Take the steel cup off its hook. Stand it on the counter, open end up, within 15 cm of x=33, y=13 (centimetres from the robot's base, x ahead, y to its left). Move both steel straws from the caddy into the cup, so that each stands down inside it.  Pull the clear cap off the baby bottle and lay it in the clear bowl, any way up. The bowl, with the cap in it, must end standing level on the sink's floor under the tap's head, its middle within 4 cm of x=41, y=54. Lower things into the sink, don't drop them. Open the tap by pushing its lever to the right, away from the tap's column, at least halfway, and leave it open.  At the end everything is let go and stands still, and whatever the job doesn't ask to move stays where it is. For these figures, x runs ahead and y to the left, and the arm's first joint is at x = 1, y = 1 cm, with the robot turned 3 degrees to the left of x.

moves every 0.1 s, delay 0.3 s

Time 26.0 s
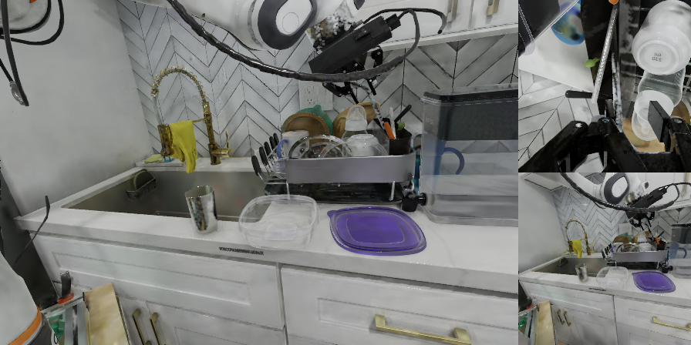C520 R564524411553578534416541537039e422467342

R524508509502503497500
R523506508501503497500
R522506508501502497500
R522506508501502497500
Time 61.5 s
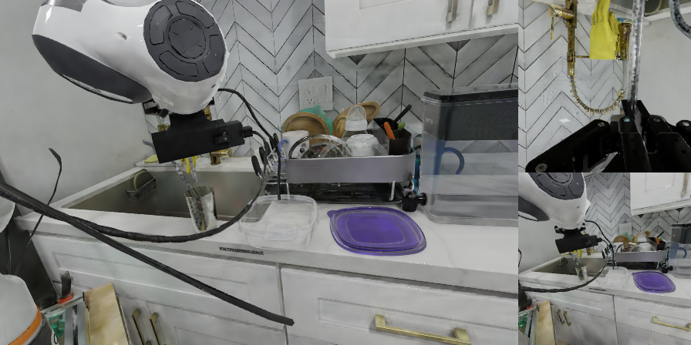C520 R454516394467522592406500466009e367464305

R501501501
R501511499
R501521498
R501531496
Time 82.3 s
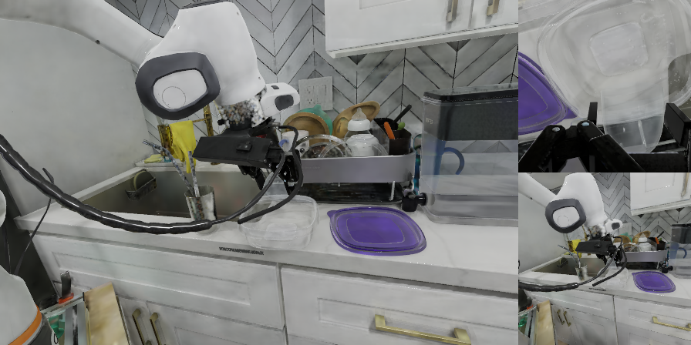C520 R503563376522593530419500558066e387458316

hold
hold
hold
hold
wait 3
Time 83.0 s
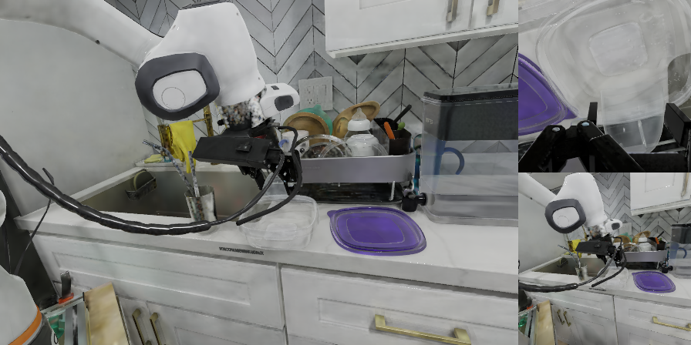C520 R503563376522593531419500559066e387458316

hold
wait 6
R502510501
R502522502
R501530502
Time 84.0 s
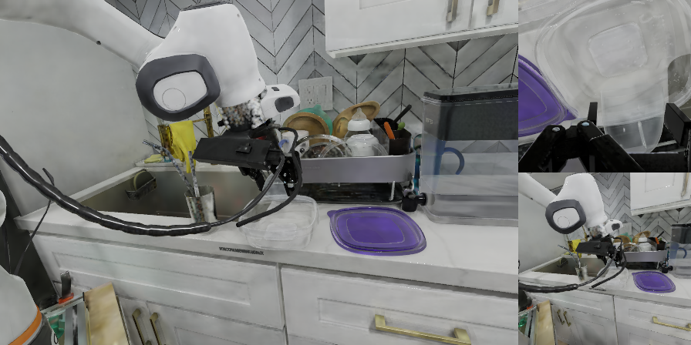C520 R503563376522593531419500559066e388458316

R500533501
R499530500
R498521499
R498516498
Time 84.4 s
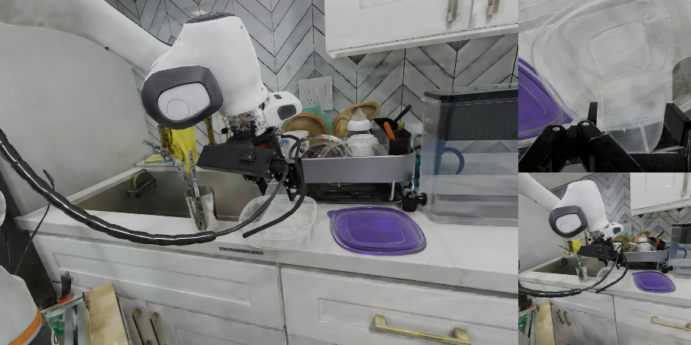C520 R504568377522592531419500558066e391458318

R497513498
R497512498
R496512498
R496512498
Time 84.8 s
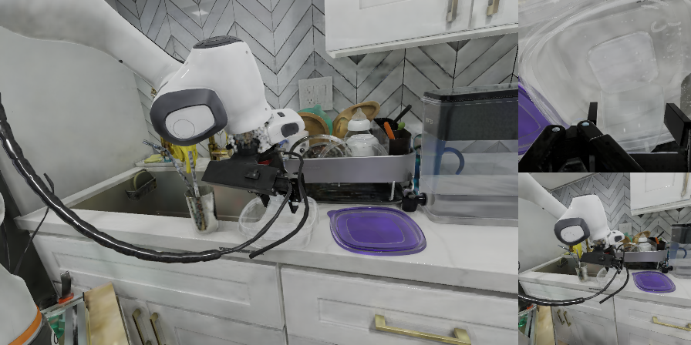C520 R505574377522593530419500558066e395458321

R496511498
R497511498
R497508498
R497505498
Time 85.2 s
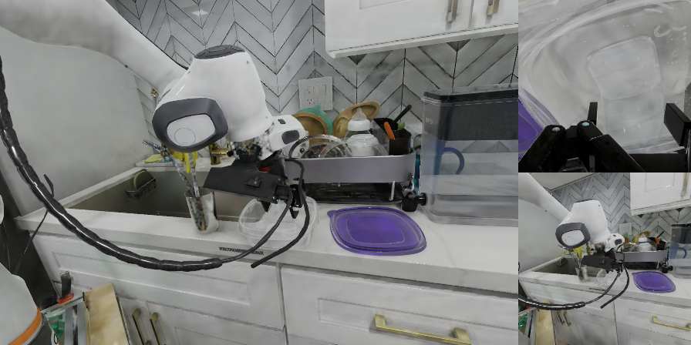C520 R505577378522593531419500558066e397458322

R496505497
R495505497
R495505497499500501514
R495505497499500501514
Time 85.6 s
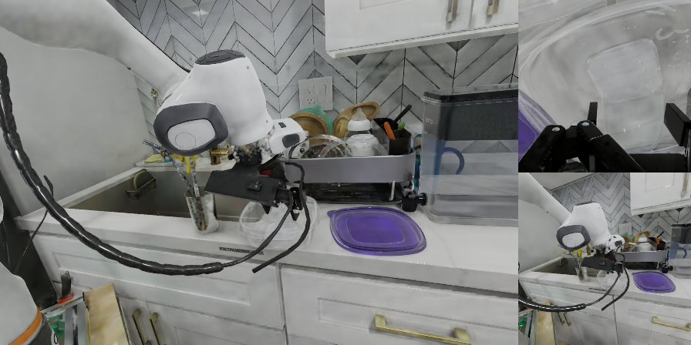C520 R505579378522592531419500558066e398458323

R495505497499500501514
R496503497499500500508
hold
R501497499
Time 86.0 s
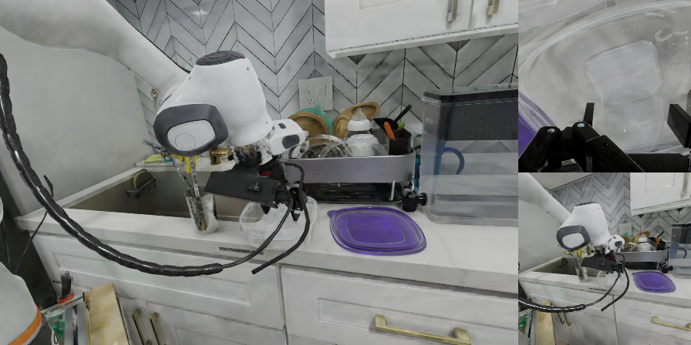C520 R505579378522593531419499558076e398458323

R501496500
R501497500
R500497500
R500497500
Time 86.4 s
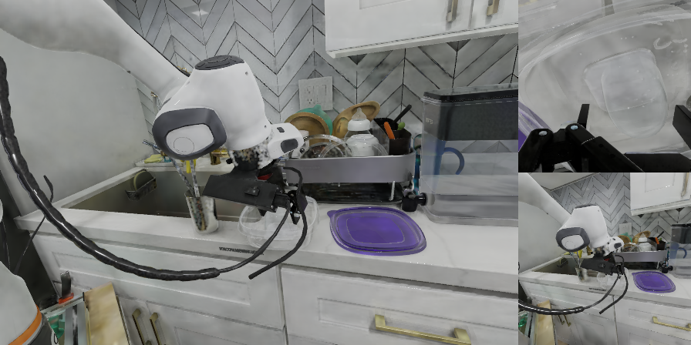C520 R504581377521593530419500558080e399458323

R500497500
R500497500
R499498500
hold
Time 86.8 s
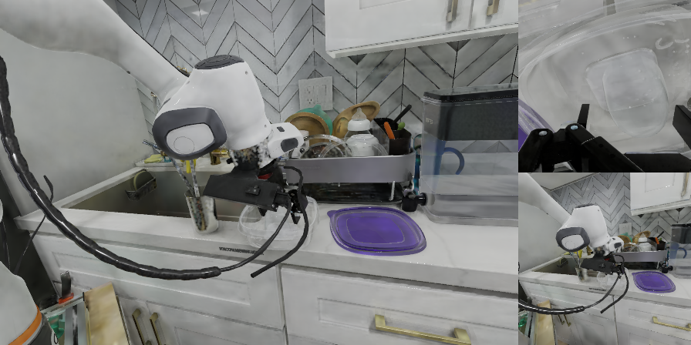C520 R504580377522593530418500558080e399458323

hold
hold
hold
hold
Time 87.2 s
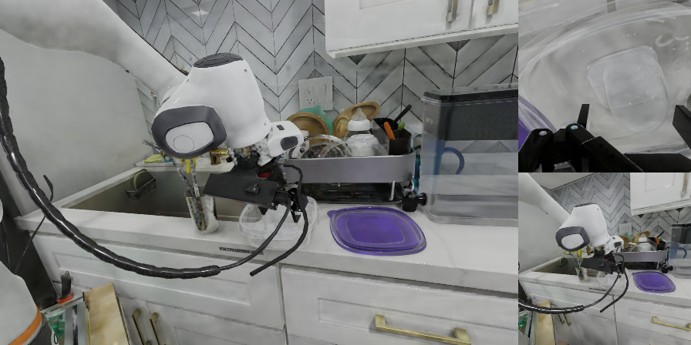C520 R504580377522593530419501558080e398458322

R499486500
R499471500
R500461499500499502500
R502454498500498503500
R509462495497495506493
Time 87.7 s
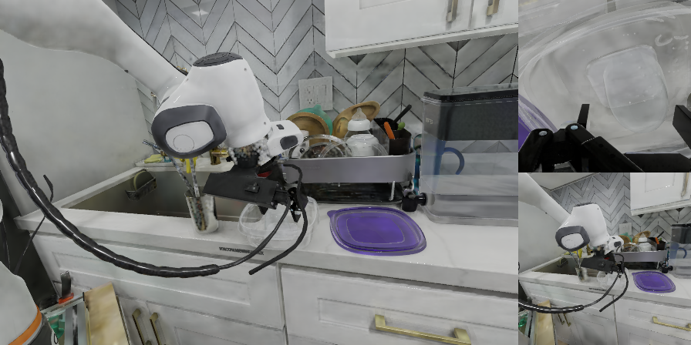C520 R504578377523593530419501559080e397458321

R515473494495491508493
R523487492492487512487
R529498492490484514492
R536505491489482515487
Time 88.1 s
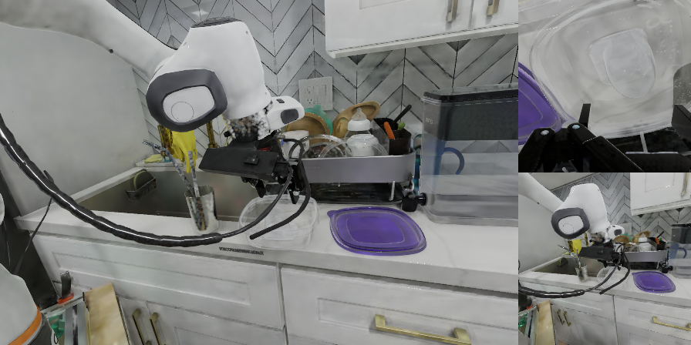C520 R504566376518594529417499555073e393458319

R541510491489481516493
R535511495492485512495
R534510497492485511492
R530509497493486511492
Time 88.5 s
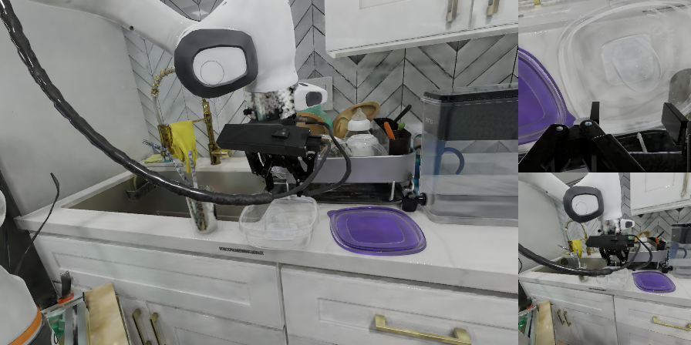C520 R509563373502597522411492544057e400459323

R527506497494486511495
R523505499496489508500
R522505499496490507493
R519505499497490507492
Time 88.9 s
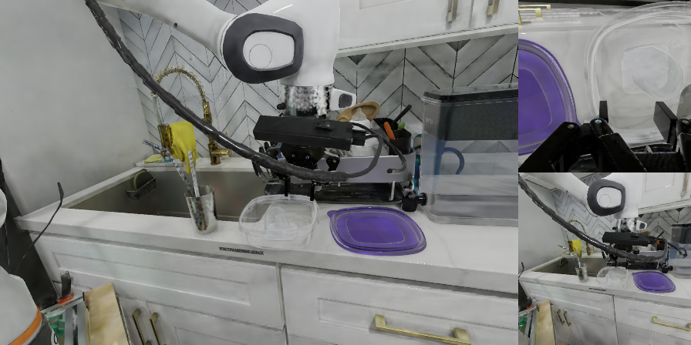C520 R515565371491598516408486536049e411461329

R518505500497490507493
R518505499497491507500
R518505499497491507500
R517505500497491507500
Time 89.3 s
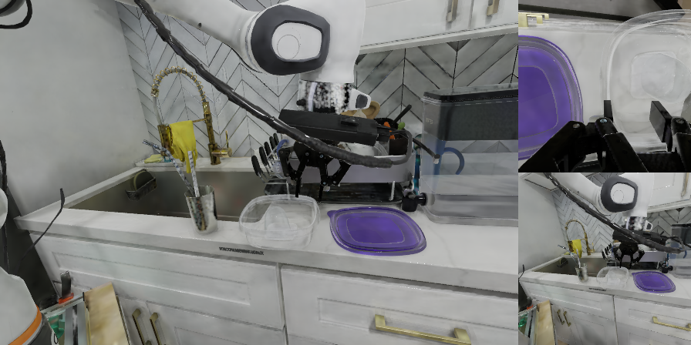C520 R519565369484598510406481529042e419464333

R515505501499492505500
R512505502500494504500
R509505503500495503500
R507504503501496503500
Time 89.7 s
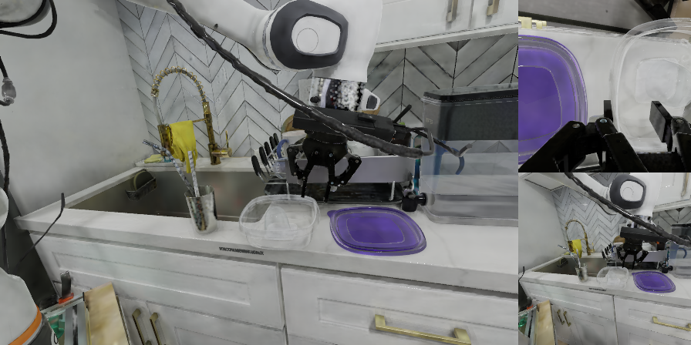C520 R521565368479598506406478525042e423466335

R506504503501496502500
R506504503501496502500
R505504503501497502500
R504504504
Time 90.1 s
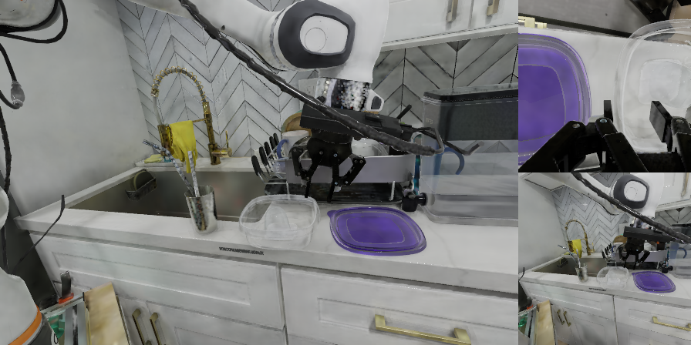C520 R522565368478597505406477524042e426467336

R502502504
R500501504
R499499504
R498498503
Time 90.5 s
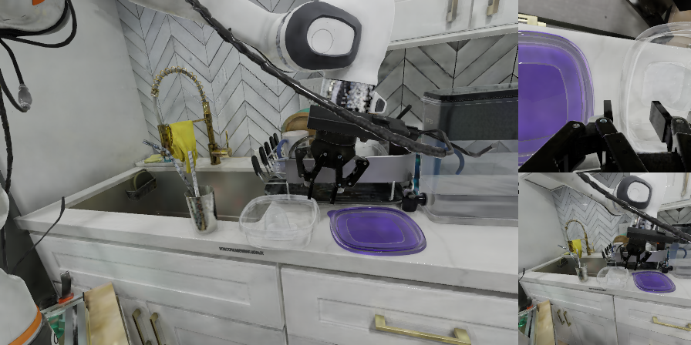C520 R524566368476597504405476521042e428468337

R498498502
R498499501
R498499500
R498499500
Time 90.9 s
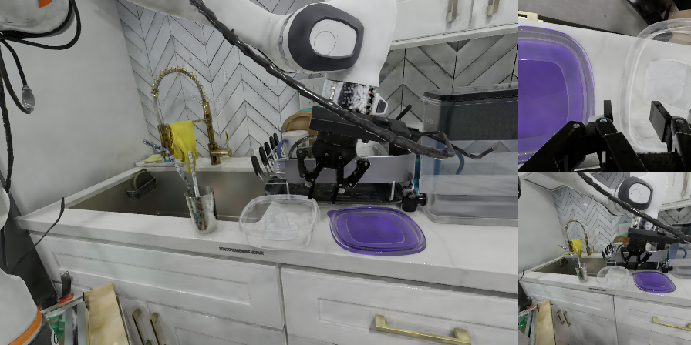C520 R524567369476597504405476520042e428469338

R498499499
R498499499
R498499499
R498499500
R498499500
R498499500
R498500500
R498500499
R498501499
R498501499
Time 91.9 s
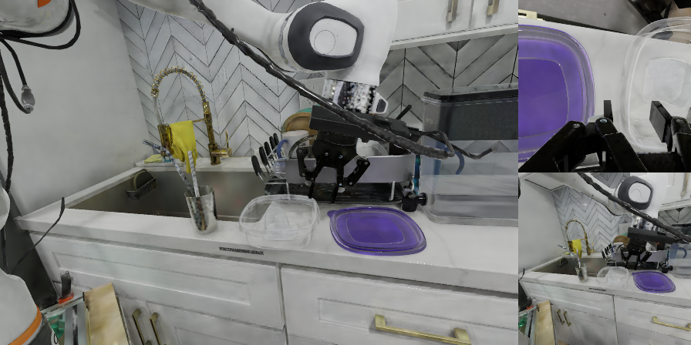C520 R524566369476597505405475521042e428469338

hold
hold
hold
hold
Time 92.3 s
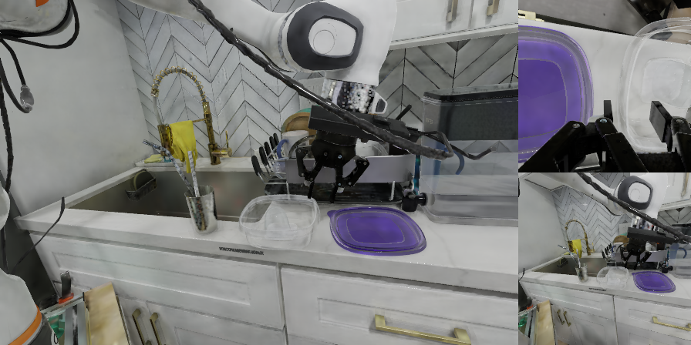C520 R524566369476597505405475521042e428469337

hold
R499510500
R496520501500501499500
R495527501
R495528502
R497525502
R499517503
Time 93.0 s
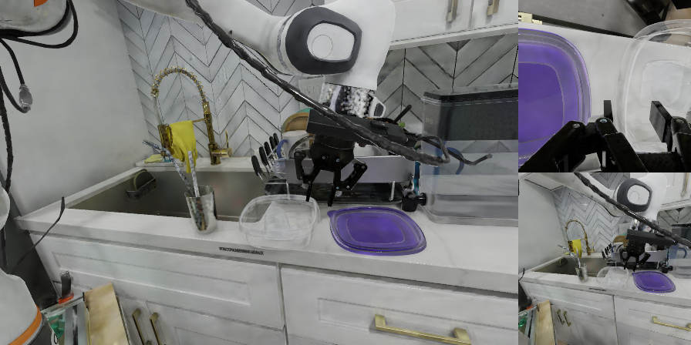C520 R522570368475597505406475521042e428468337

R501514503500501499500
R502512503
R502512503
R503513503501502498500
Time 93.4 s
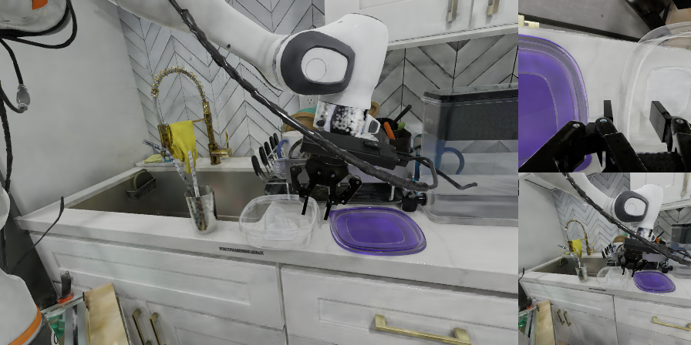C520 R520575368475597505406474521042e428468337

R503514504
R503514504
R503512503
R504509503
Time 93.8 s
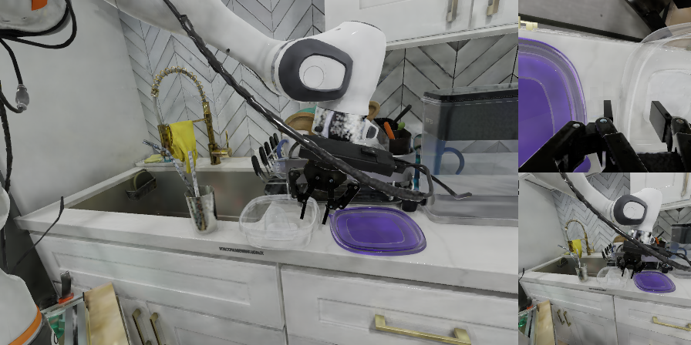C520 R519578368475597505406474522042e428468337

R505506503
R506504504
R506504504
R505504503500500499460
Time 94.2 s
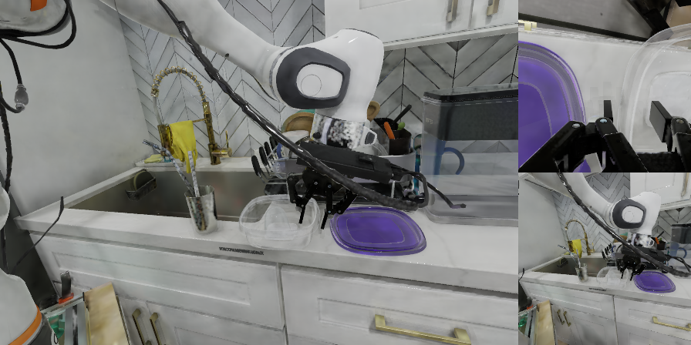C520 R518580368475597506406474522042e428468338

R503504502499500500460
R503504501499500500461
R503502501499500500471
R503501500499500500480
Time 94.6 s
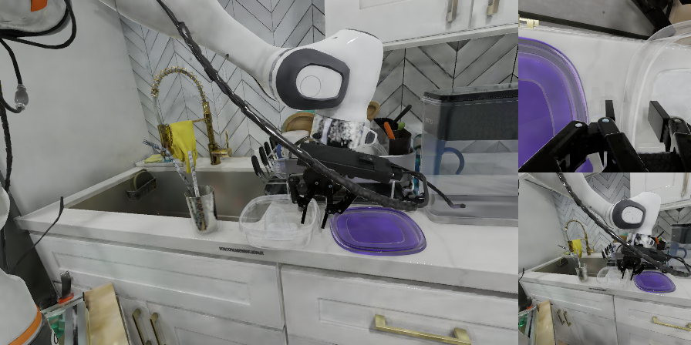C520 R519580369476597506406475522029e428469338

R502500499499501500486
R502500499499501500486
R502500499499501500486
R502500499
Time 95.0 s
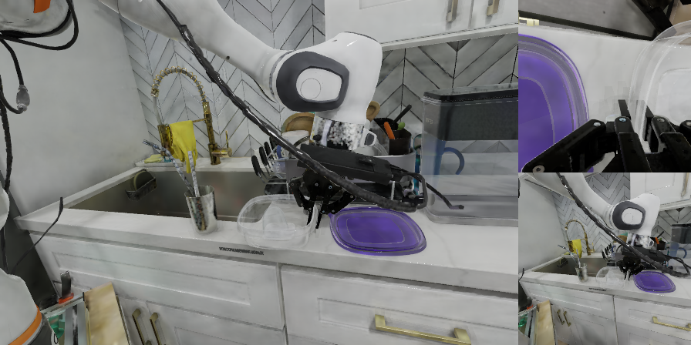C520 R519581369476597506406476522014e428469338

hold
hold
hold
hold
hold
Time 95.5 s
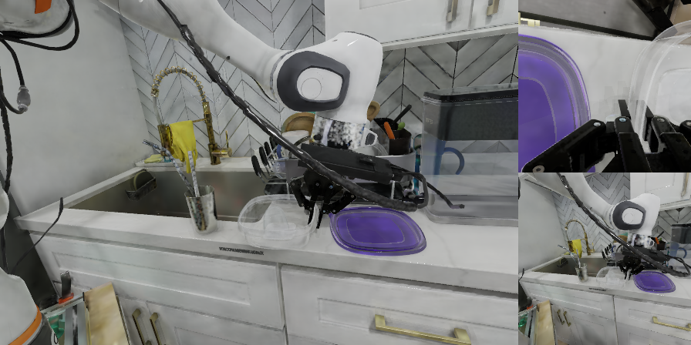C520 R520581369477597506406476523014e428469338

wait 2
R499478498
R498456497
R497436495
R495421494
R492414492
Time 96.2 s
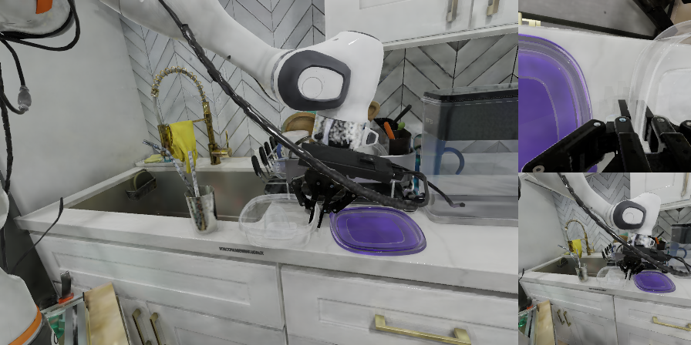C520 R521580369476597506406476524014e428469338

R491414492
R488420494500501500490
R486426497500502500490
R479437505500507500490
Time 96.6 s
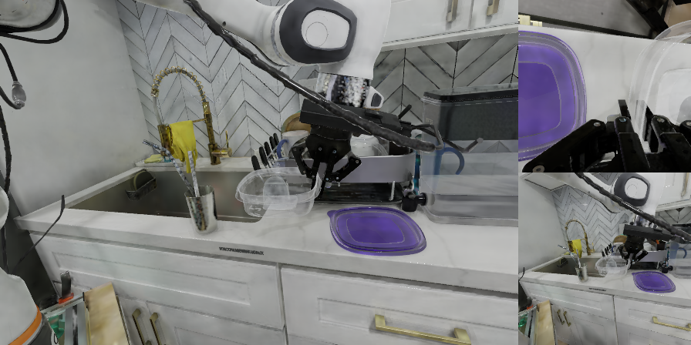C520 R522561369476597506406476524014e425467336

R474446512499510500490
R466459520499514500490
R461468526500517500490
R463477524500515500490
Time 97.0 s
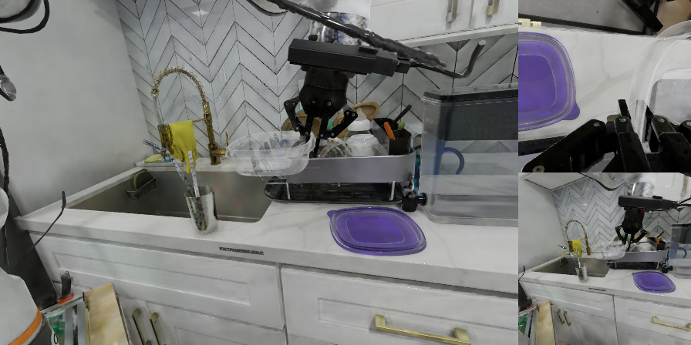C520 R519539370477597508408476530014e419464333

R459483525501516501490
R456486526502517501490
R458488526502517500490
R457489529503517499490
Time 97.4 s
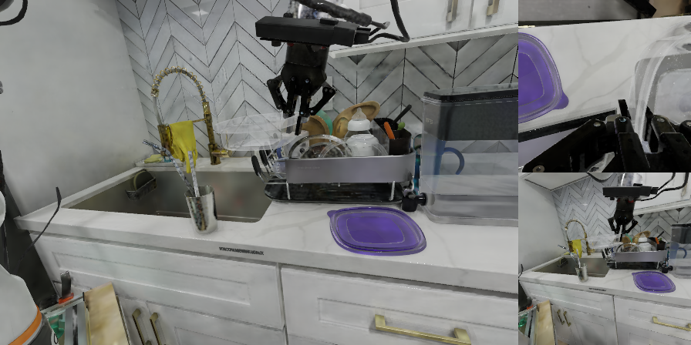C520 R513532377479597509413477543014e414462332

R458490532503518499490
R461491530503517499490
R463494532503516499490
R464497535503515498490
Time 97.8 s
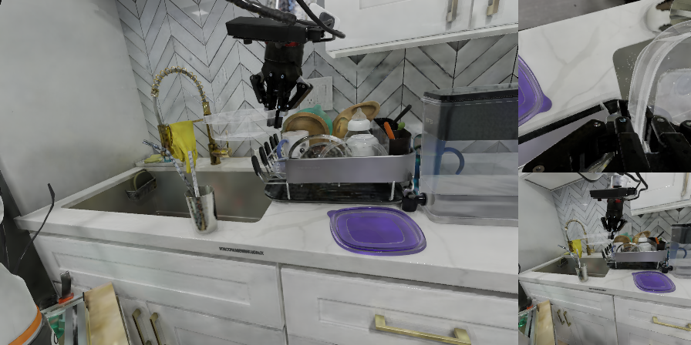C520 R504529386479597511422477558014e409460330

R468499533503513498490
R469501536503511498490
R472503538503510499490
R474504537503509499490
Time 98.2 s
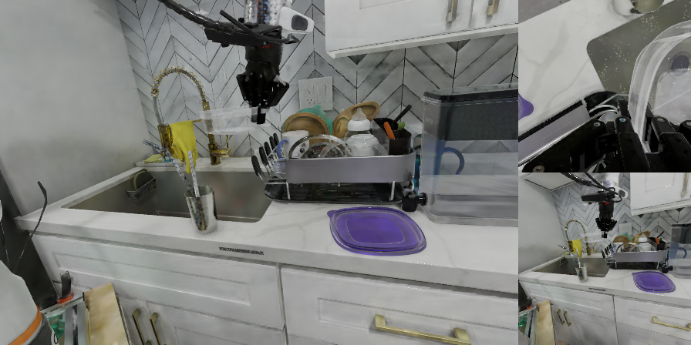C520 R495528398482597515433477571014e404459329

R477507539503507499490
R480510541503506499490
R483512543503505499490
R488510531502504500490
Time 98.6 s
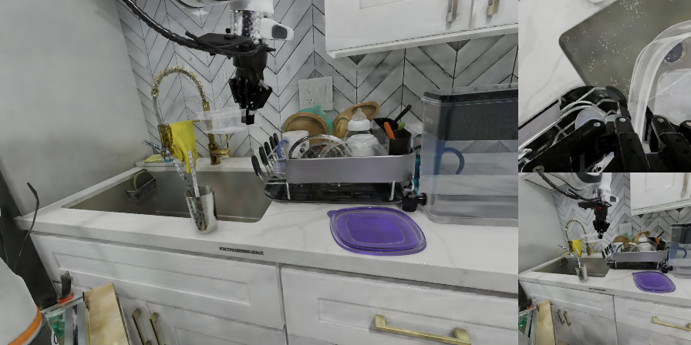C520 R489529410484597517440477577014e402459330

R489513532502503500490
R490514534502502500490
R489516540502502500490
R486521542
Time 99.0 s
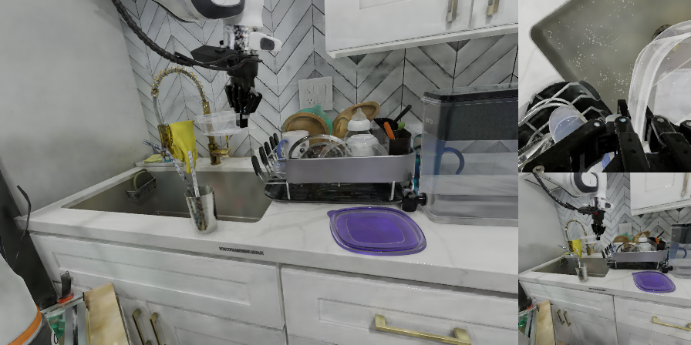C520 R485533421485597517443477579014e403460333

R485524541502502500490
R486524537
R485527531
R483531526502502500490
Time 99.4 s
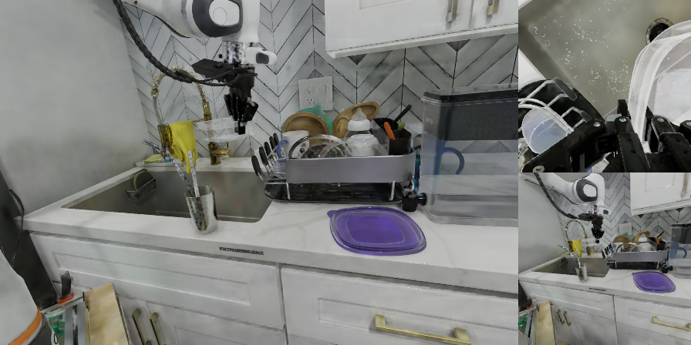C520 R482540432486597518445477580014e406461337

R482531521
R479535515
R477537511
R475539508
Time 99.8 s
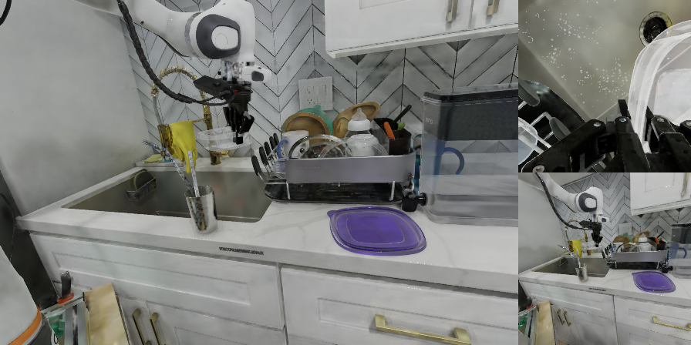C520 R479549440486597518446477581014e408462341

R474540504502501500490
R474541501
R474541500502502499490
R479530498
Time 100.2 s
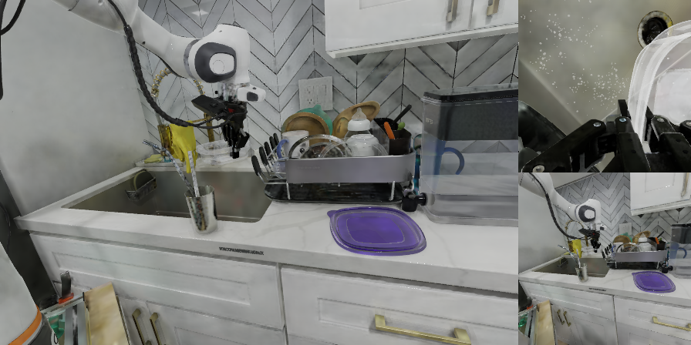C520 R474561445486597518446477581014e409463344

R478530498
R477531498
R475536499
R479530498
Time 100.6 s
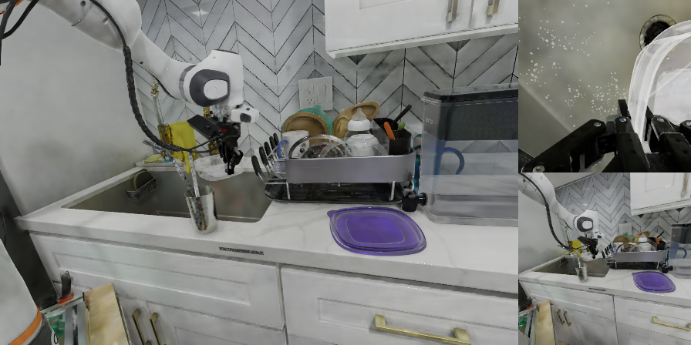C520 R468573446486597518447478582014e410464346

R479531499
R478533499
R476536500502501500490
R479529500
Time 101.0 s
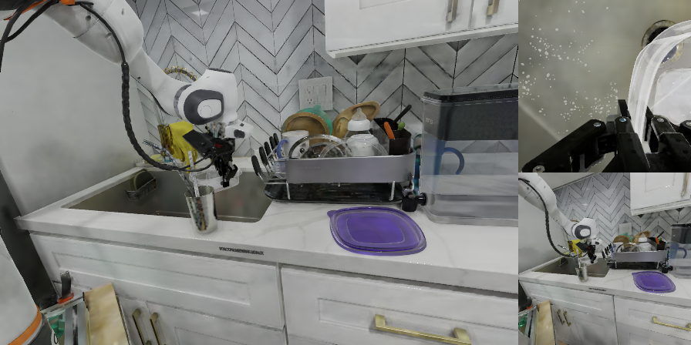C520 R463584446487597518447478582014e411465348

R478529501
R476530504
R473533505
R478524504
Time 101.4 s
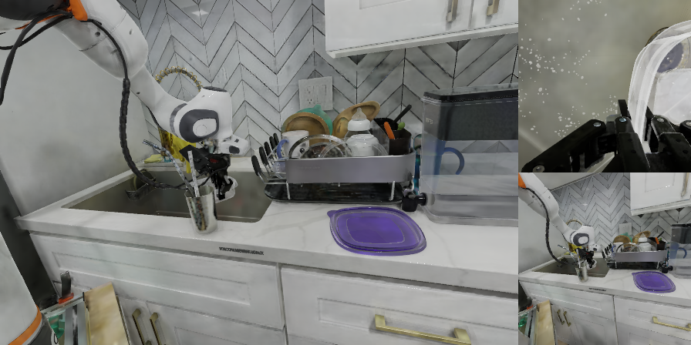C520 R458595447486597518448477582014e412467352

R476525506
R475524508502501499490
R470528510
R466529513
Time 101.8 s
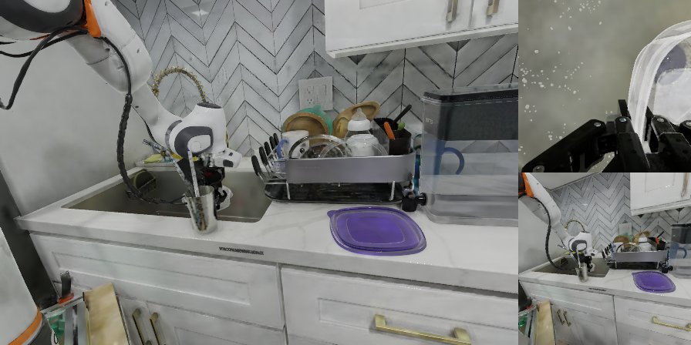C520 R451605449486597518448477582014e414469357

R464529516
R464528518
R474518513
R475515517
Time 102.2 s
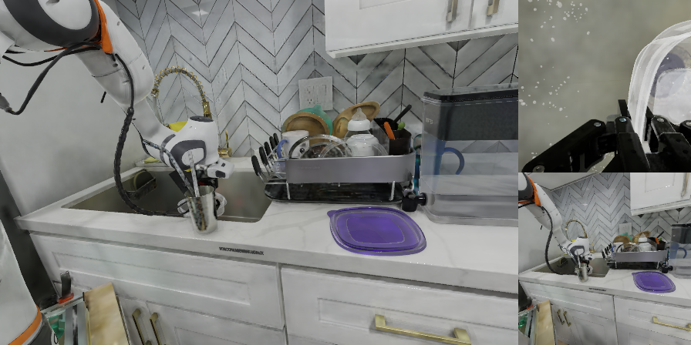C520 R444614452487597518448477583014e415473362

R475514520
R470516525
R475513521
R474515522
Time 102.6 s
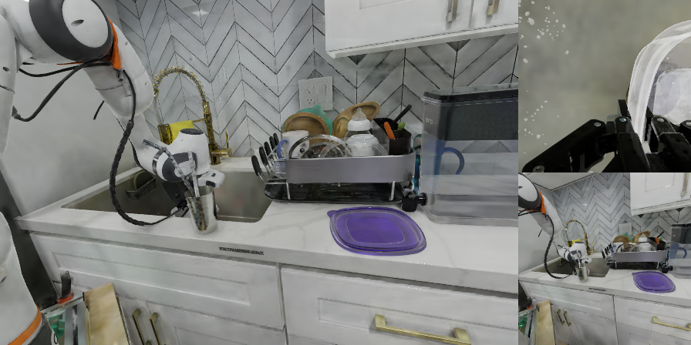C520 R434622457487597518448477583014e415477369

R475516523
R474517524
R478514521
R482515519
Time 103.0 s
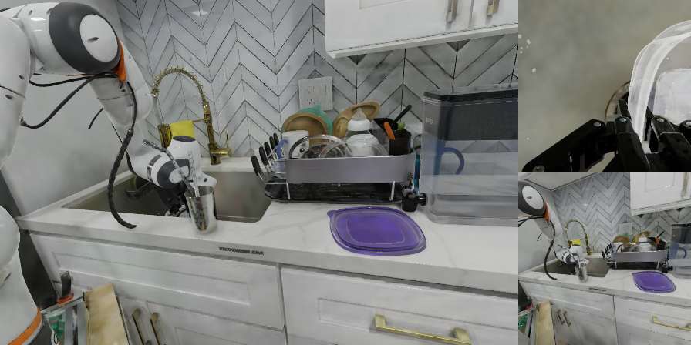C520 R424628463486597519449477583014e413482375

R486514516
R490513514
R492512512
R495507509
